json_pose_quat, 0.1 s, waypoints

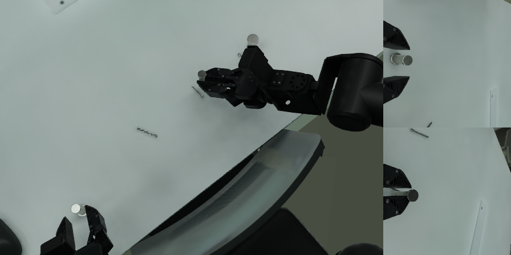R 487 -203 65, 71 41 -57, 49 -87 -3, 13. L 400 190 93, 74 -16 -65, -15 -99 7, 45. Camera 223 40 1002, 20 -15 -97, -61 -79 0
{"right": {"position": [0.487, -0.203, 0.065], "rotation": [0.128, -0.860, -0.219, -0.443], "gripper": 0.013}, "left": {"position": [0.400, 0.190, 0.093], "rotation": [0.065, 0.906, -0.053, 0.414], "gripper": 0.045}}

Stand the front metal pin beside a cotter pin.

{"right": {"position": [0.488, -0.204, 0.061], "rotation": [0.123, -0.858, -0.225, -0.446], "gripper": 0.000}, "left": {"position": [0.398, 0.191, 0.089], "rotation": [0.041, 0.903, -0.072, 0.421], "gripper": 0.046}}
